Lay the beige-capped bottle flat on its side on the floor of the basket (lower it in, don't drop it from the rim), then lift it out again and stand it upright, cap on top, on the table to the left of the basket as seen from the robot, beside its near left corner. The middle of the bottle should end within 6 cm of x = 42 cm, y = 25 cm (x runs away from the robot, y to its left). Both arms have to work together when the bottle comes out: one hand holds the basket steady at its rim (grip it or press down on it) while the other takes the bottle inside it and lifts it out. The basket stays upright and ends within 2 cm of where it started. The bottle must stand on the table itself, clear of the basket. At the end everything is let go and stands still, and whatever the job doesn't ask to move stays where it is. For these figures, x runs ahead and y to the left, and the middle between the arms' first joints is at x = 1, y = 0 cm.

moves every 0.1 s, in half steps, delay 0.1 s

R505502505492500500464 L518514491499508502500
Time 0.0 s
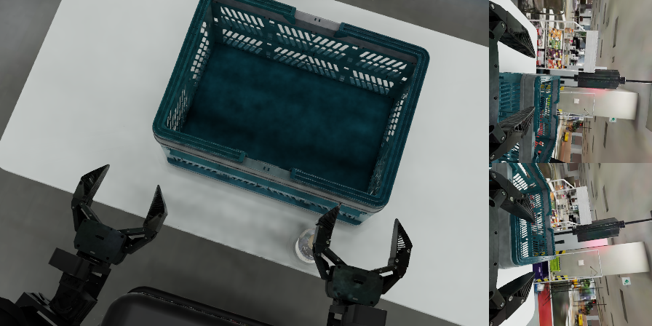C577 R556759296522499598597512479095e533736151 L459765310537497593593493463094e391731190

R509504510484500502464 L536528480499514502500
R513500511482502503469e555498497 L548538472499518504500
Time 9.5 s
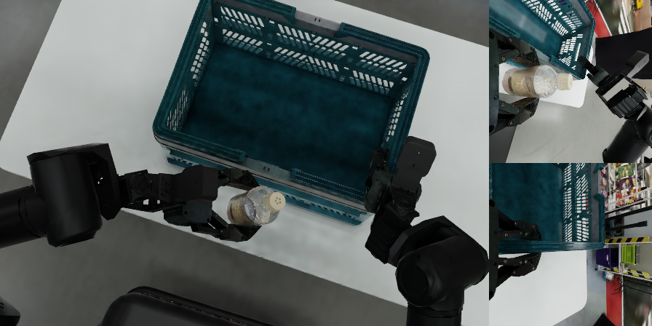C577 R572781320521573565595500470019e569744203 L512765291578562501501501400053e386731265

L488448541522506519500
L487438551525508524500
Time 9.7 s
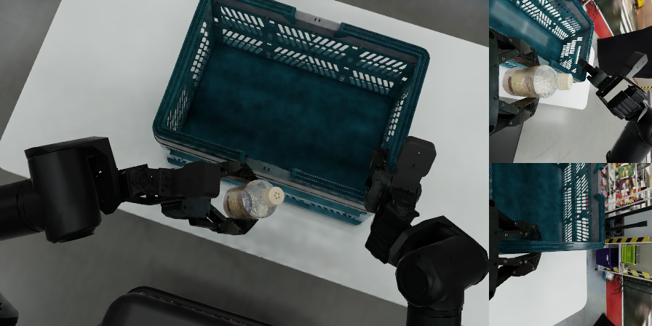C577 R572781320521573565595500470019e569744203 L510762294575566504499507400053e388730270

L488444561528510525500
L488458568528508527500
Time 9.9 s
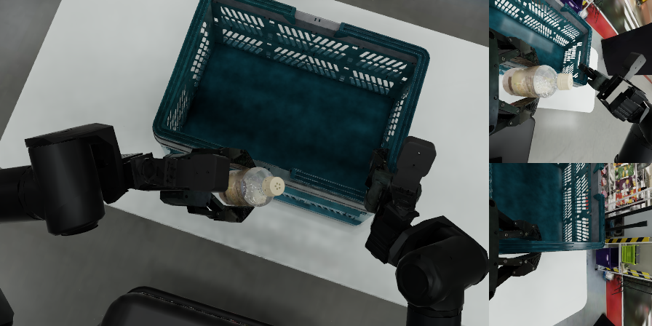C577 R572781320521573565595500470019e569744203 L509756299569572507495515401053e393725278

L489480572525508530500
L492492575524508533500e536402577
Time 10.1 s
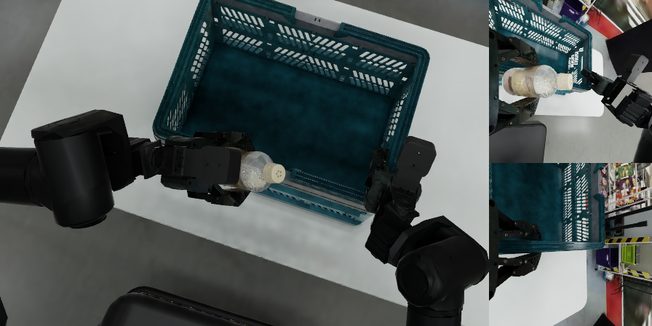C577 R572781320521573565595500470019e569744203 L507753305561578512489523403053e397718287

L488512578522506533500
L490524575521506531500
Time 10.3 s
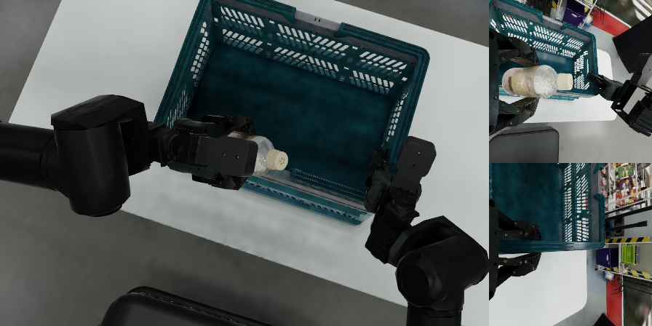C577 R572781320521573565595500470019e569744203 L507753313552584517483529406053e401709294

L492522552514502521500
L493524550512502522500
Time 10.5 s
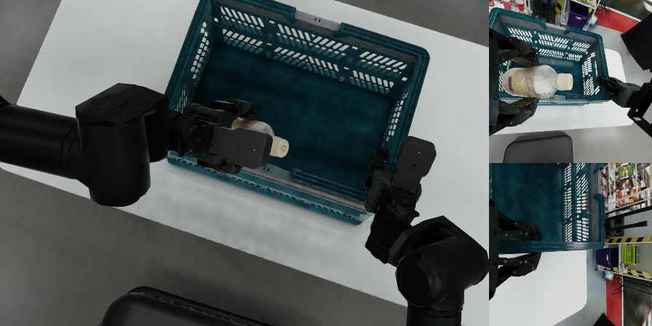C577 R572781320521573565595500470019e569744203 L506755319544587521478533408053e405702299

L492532562514504527500e541436528
L493526556513502523500e537442523
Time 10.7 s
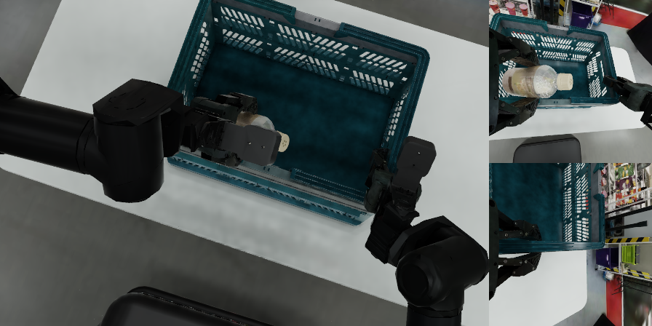C577 R572781320521573565595500470019e569744203 L506758323538589524474535410053e408697301

L487528558513504523500
L490536561511506526500
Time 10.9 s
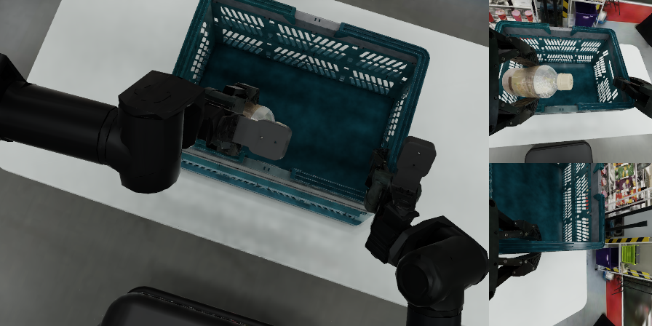C577 R572781320521573565595500470019e569744203 L506761329531591527470536412053e413691303

L487534558511504524500
L485540552508506521500
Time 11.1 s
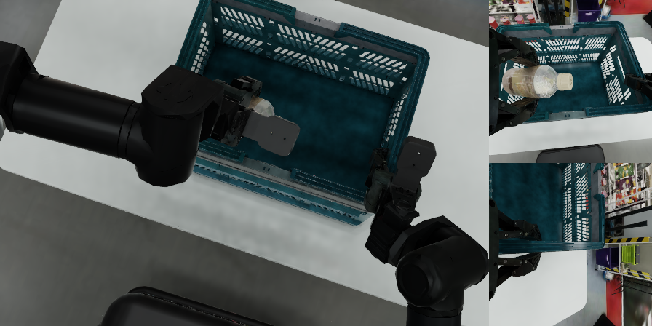C577 R572781320521573565595500470019e569744203 L505765334523593529464536414053e417688305

L483550550506510521500
L478556554504512524500
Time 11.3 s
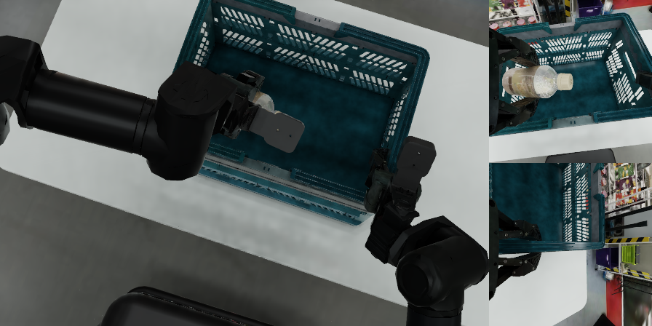C577 R572781320521573565595500470019e569744203 L504769338518594530458535416053e421685306

L483534538504506513500
L482536532501506510500
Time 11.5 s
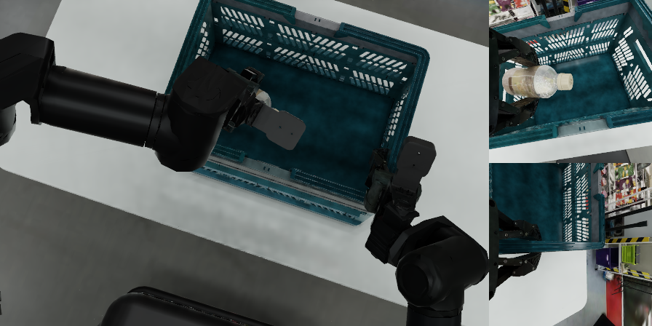C577 R572781320521573565595500470019e569744203 L503775342513594530452533418053e424684306

L483554530495514514500
L474566534494516516500
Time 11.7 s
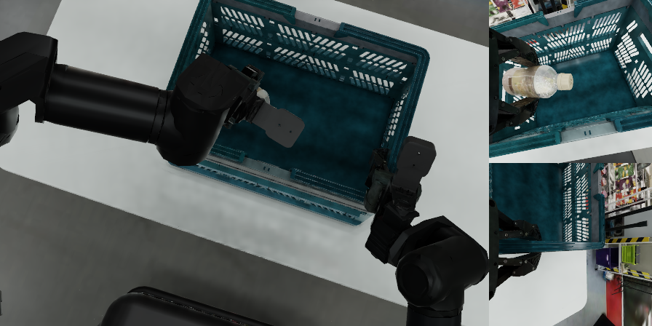C577 R572781320521573565595500470019e569744203 L502779344511595528448530420053e425684306

L479544529499510511500
L478546525496508509500
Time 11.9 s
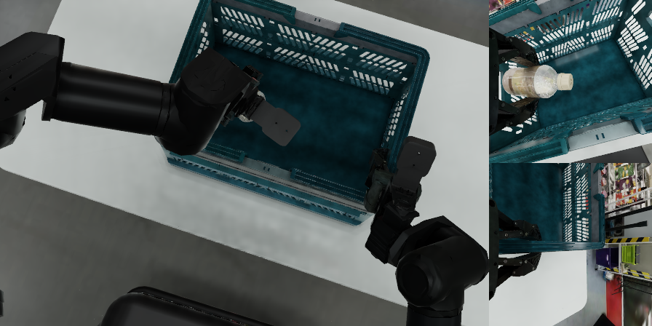C577 R572781320521573565595500470019e569744203 L501785347508596526442526423053e427685306

L482560517490514509500
L473570522489516511500
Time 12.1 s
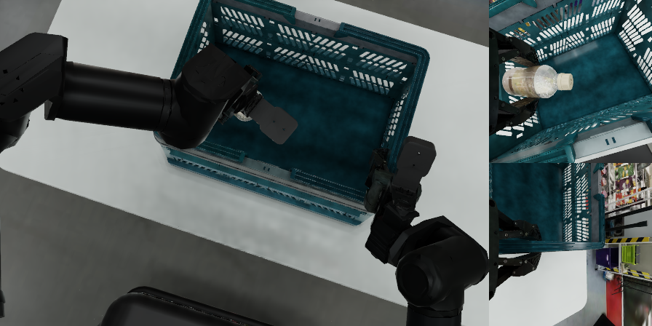C577 R572781320521573565595500470019e569744203 L500790348507597523437522425053e428687306

L476548519494510508500
L480548516496506507500
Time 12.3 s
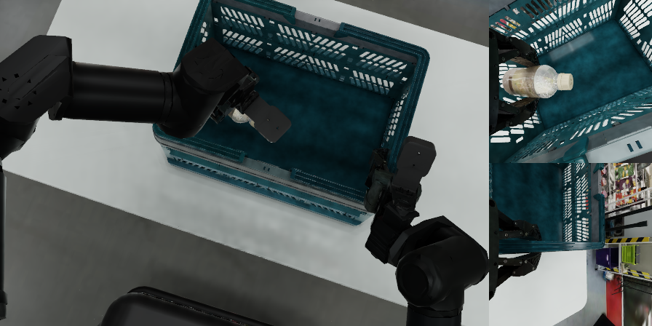C577 R572781320521573565595500470019e569744203 L498796349505598518432517428053e430689306

L483562515496508507500
L479574514494510508500
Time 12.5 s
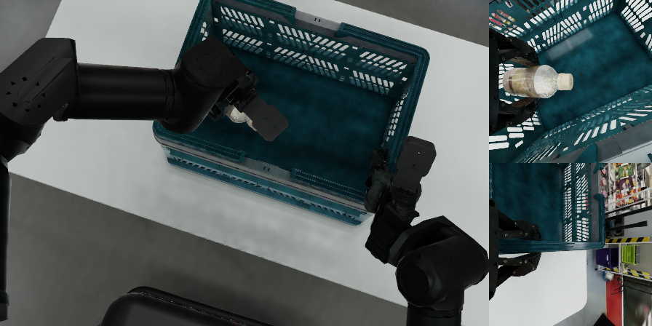C577 R572781320521573565595500470019e569744203 L497801350504599516430514430053e432692305

L478552512495506505500
L481550516
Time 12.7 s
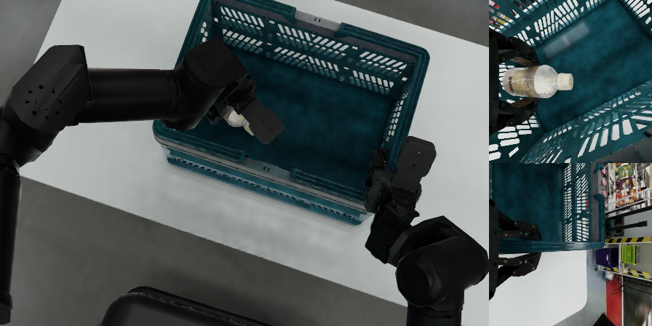C577 R572781320521573565595500470019e569744203 L496808350503599513427511433053e434696304

L487562514499502502500
L486576508497502505500
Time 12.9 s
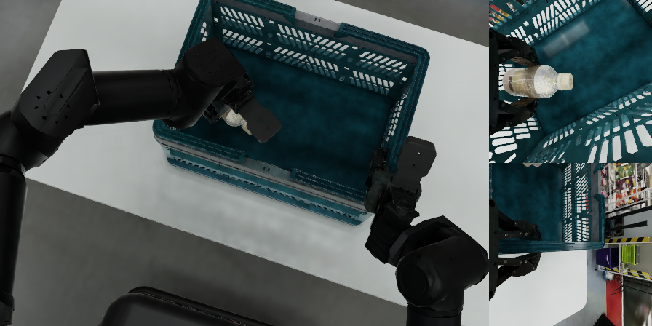C577 R572781320521573565595500470019e569744203 L495813352503599513426510433053e436699303

L484546511e514546482
L486538510e508540483
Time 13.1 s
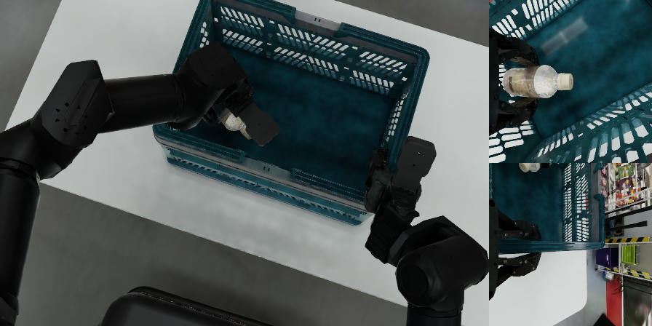C577 R572781320521573565595500470019e569744203 L494820352501599512425508434053e439705301

L493546510
L491544505
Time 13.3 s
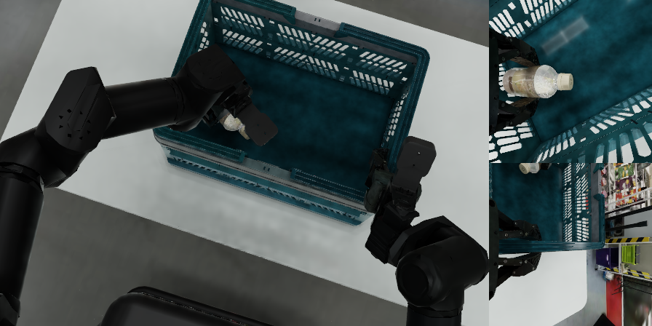C577 R572781320521573565595500470019e569744203 L494824353501599512425509434053e441709299

L491530505
L492514508502500501514
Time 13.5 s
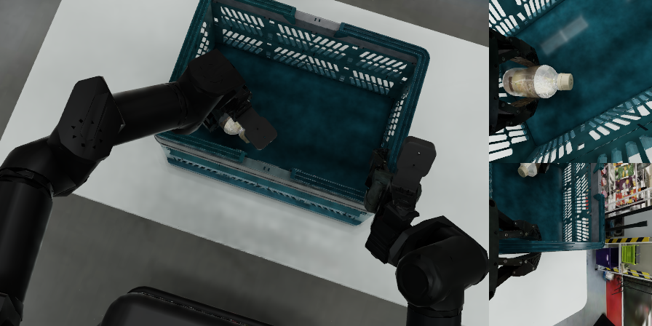C577 R572781320521573565595500470019e569744203 L494828352501599511425508434053e443712297

L493506506502500501514
L493502506501500502510
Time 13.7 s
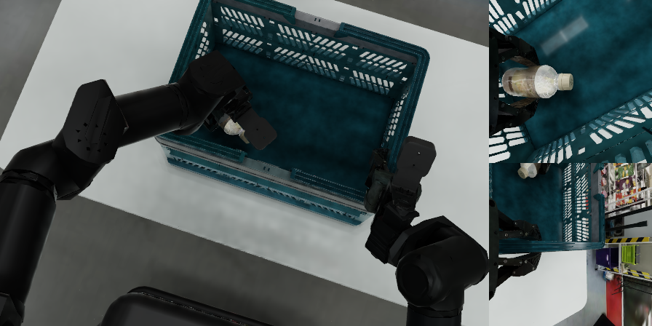C577 R572781320521573565595500470019e569744203 L494829352501599512425509434058e444713296

L493500506
L491502505
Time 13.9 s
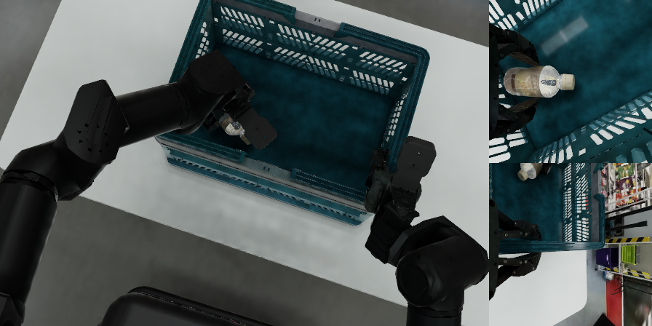C577 R572781320521573565595500470019e569744203 L494829353501599512425509434065e444713296

L490502503
L492502502
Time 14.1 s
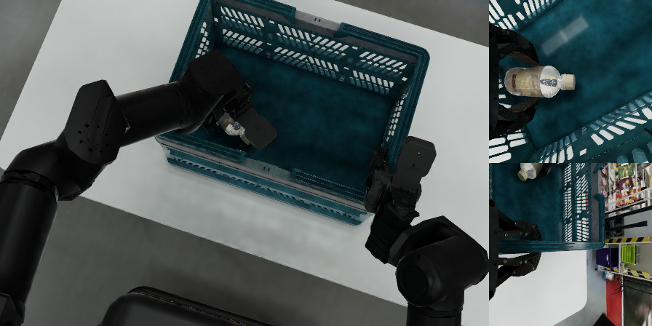C577 R572781320521573565595500470019e569744203 L494829353501599512425509434065e444713296

L498482501500500500521
L499464498500500500521
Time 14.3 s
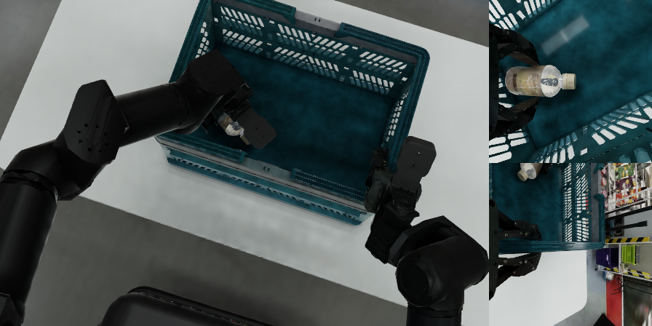C577 R572781320521573565595500470019e569744203 L493829353501599512425508434067e444712297

L504436499502500499517
L509420493500500500507
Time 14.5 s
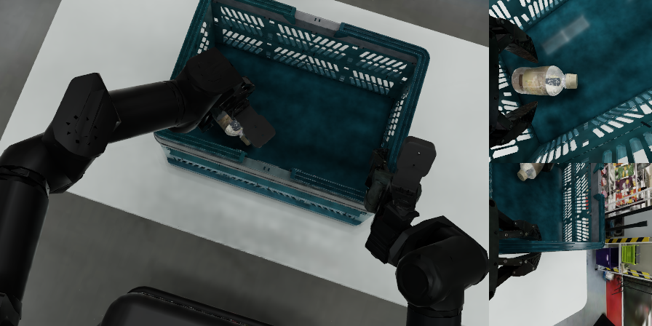C577 R572781320521573565595500470019e569744203 L493824353500599512425508434082e440709299

L511422495e455464519
L512430497e462474513
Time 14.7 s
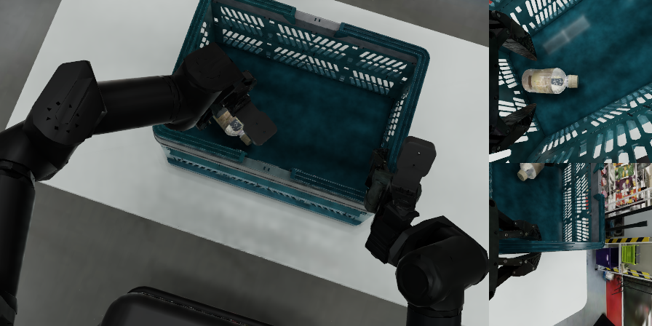C577 R572781320521573565595500470019e569744203 L493816352499599512425508434087e436704301

L509462495
L508486500
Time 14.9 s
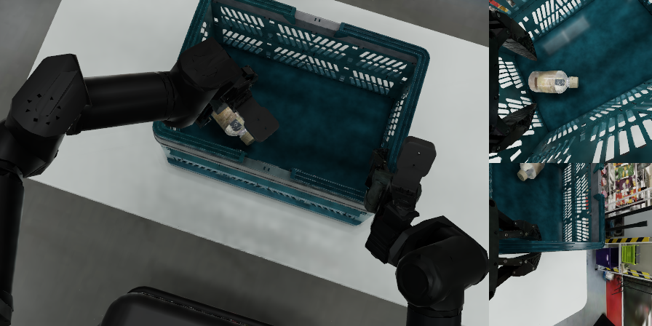C577 R572781320521573565595500470019e569744203 L493811352500599512425508434087e433702302

hold
hold
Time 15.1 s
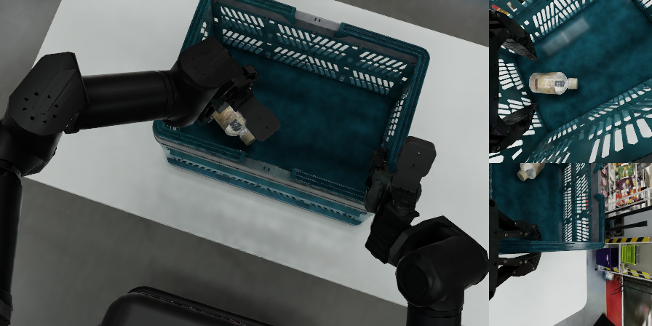C577 R572781320521573565595500470019e569744203 L494810352500599512425508434087e433702303

hold
L500518500
L502536499
L501552498
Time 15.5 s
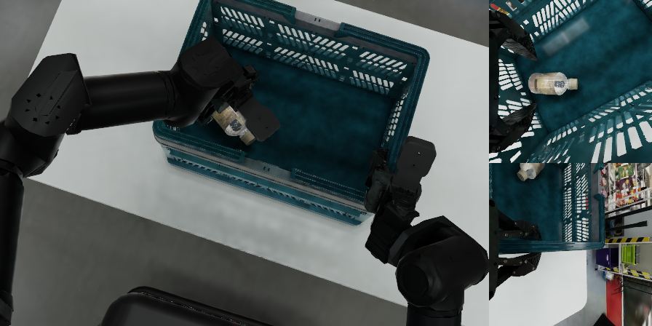C577 R572781320521573565595500470019e569744203 L494812352501599512425508434087e434703302

L499560498
L498564499
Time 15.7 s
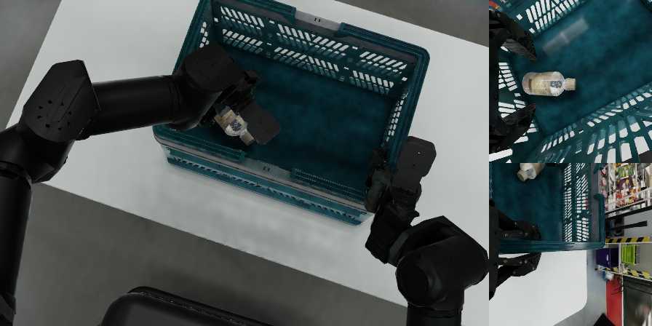C577 R572781320521573565595500470019e569744203 L495817352501599512425509434087e436706301

L498564499
L498550499
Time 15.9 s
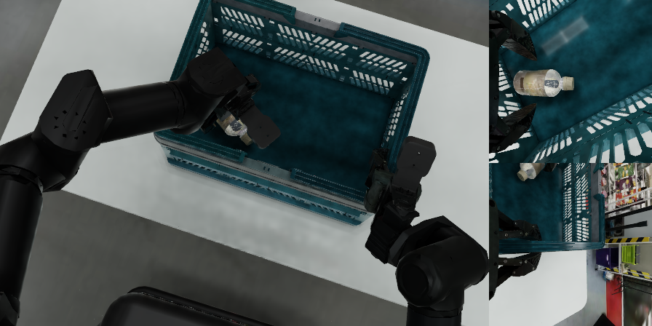C577 R572781320521573565595500470019e569744203 L495824352501599512425509434087e440710298

L496540499
L499520502500500500461
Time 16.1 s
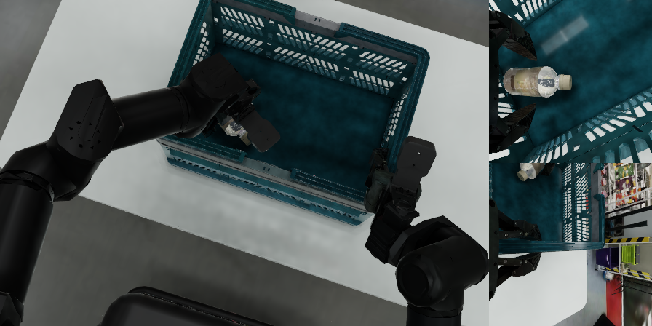C577 R572781320521573565595500470019e569744203 L495828351501599512425508434087e443714296

L498508501500500500461e496512495
L497500503502500499467e491506498
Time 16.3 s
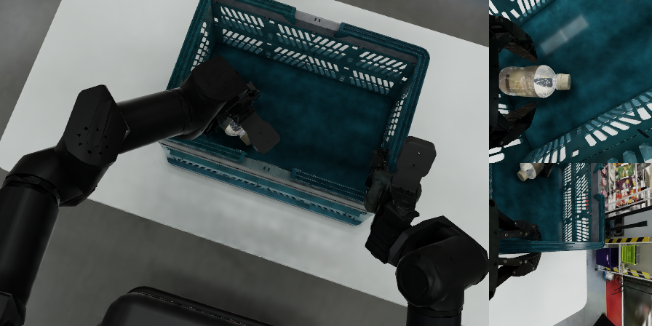C577 R572781320521573565595500470019e569744203 L495830351500599512425508434072e445715295

L499502498499498498484
L499502498500500500491
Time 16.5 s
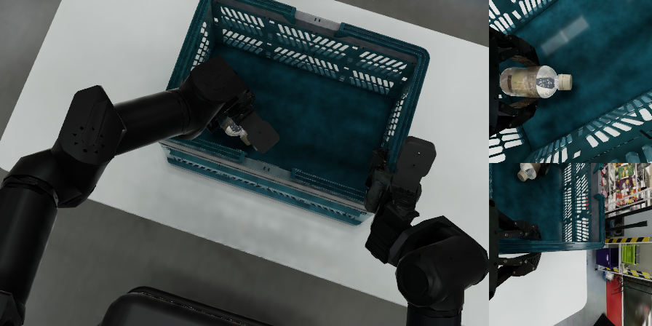C577 R572781320521573565595500470019e569744203 L495830352501599512425509434056e444716295

L498502499500500500492
L498502499500500500493
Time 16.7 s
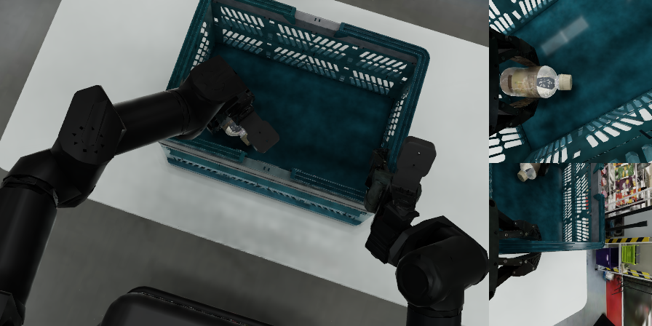C577 R572781320521573565595500470019e569744203 L495830352501599512425509434054e444716295

L499502498500500500494
L501476498501494498504
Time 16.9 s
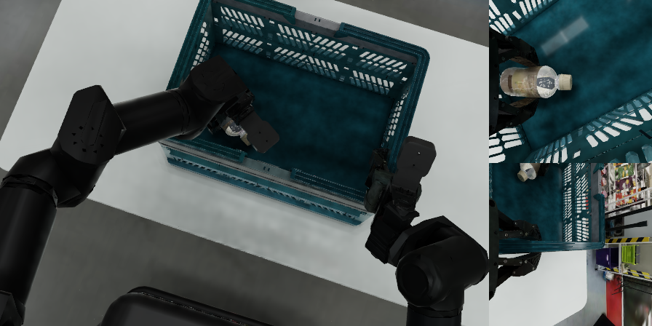C577 R572781320521573565595500470019e569744203 L495830352501599512425509434054e443715295

L506450498503488495500
L515412502506482490500
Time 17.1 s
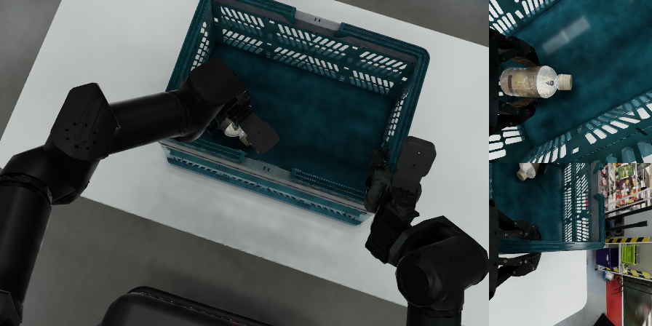C577 R572781320521573565595500470019e569744203 L494828351501599513427510432054e440714297

L525388501507478488500
L527378499506476486500
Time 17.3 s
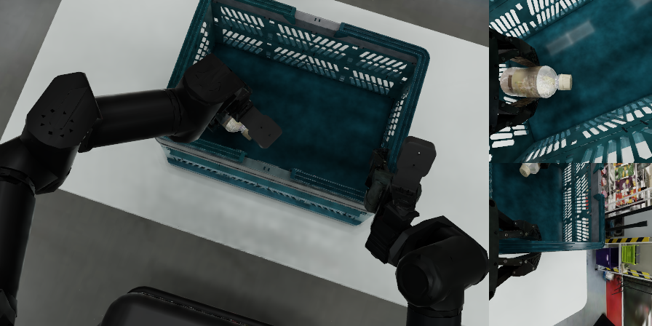C577 R572781320521573565595500470019e569744203 L495818352503599516434513426053e434709299

L527376499508476485500e452466513
L522376498508474483500e453472509
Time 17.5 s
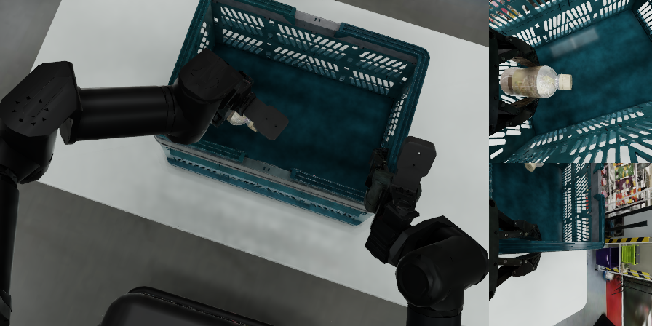C577 R572781320521573565595500470019e569744203 L497806351505598519442518421053e429705302

L524378496509474479500
L519380493508474475500
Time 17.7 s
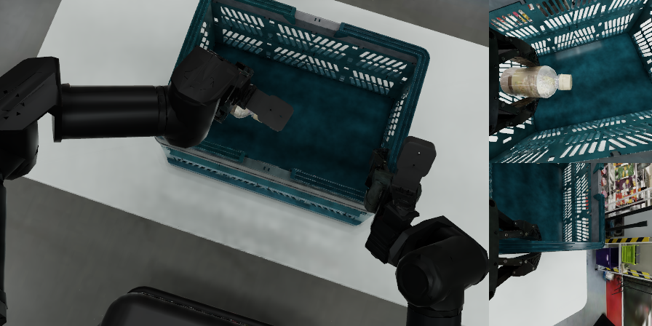C577 R572781320521573565595500470019e569744203 L498794351509597522451524416053e424702302

L514382490508474471500
L509390487508476471500
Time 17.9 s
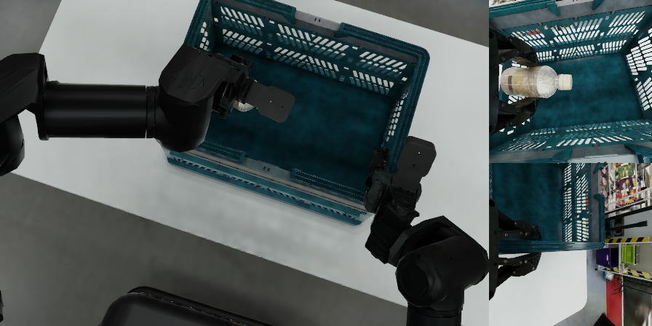C577 R572781320521573565595500470019e569744203 L499782351515595526463530412053e419700303

L507398481508478469500
L505414482507480471500
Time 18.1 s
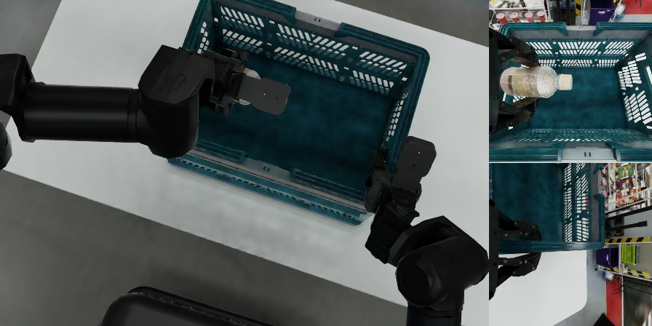C577 R572781320521573565595500470019e569744203 L500772349522592531474536410053e414700302

L504428484506482476500
L506460490503492487500
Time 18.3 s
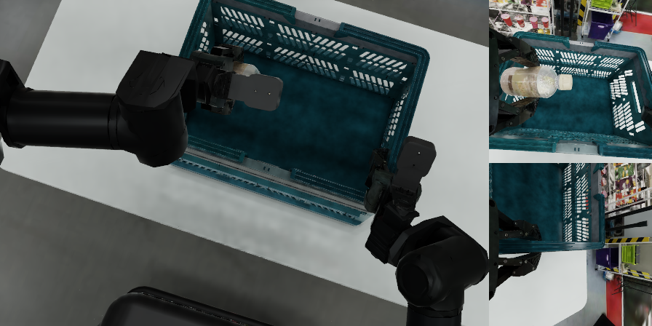C577 R572781320521573565595500470019e569744203 L500764348528589535485540410053e411702300

L505486496
hold
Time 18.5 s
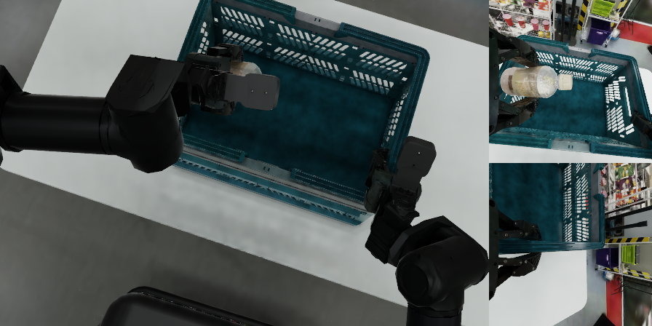C577 R572781320521573565595500470019e569744203 L500761347531588536488541410053e410703300

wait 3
L486492502502496491500
L473488499502492485500
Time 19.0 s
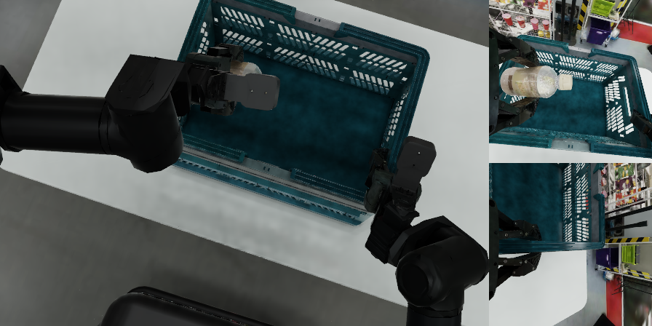C577 R572781320521573565595500470019e569744203 L500760347532587537489542410053e408704299

L455484496502486477500
L448478494502484470500
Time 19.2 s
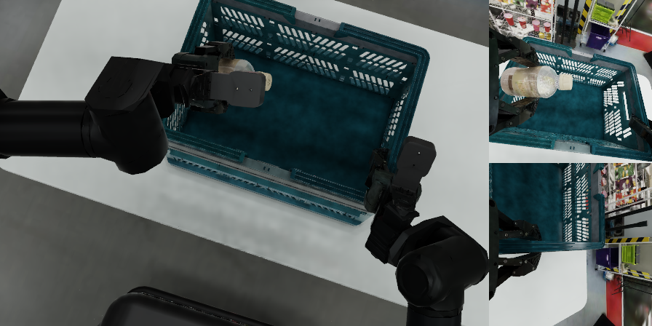C577 R572781320521573565595500470019e569744203 L496759347536585539495543410053e403707296

L440478494502482468500
L440478494501482466500
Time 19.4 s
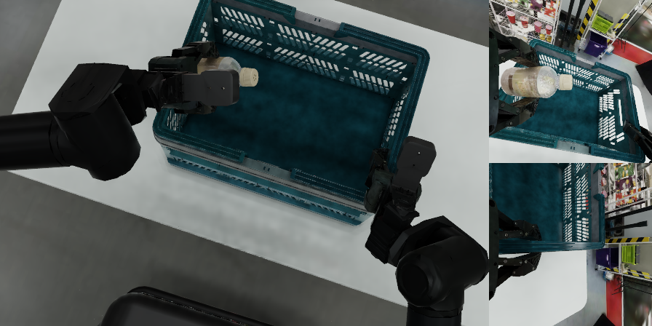C577 R572781320521573565595500470019e569744203 L490756347543580542506544411053e395712289

L438478494503480466500
L436480495503480466500
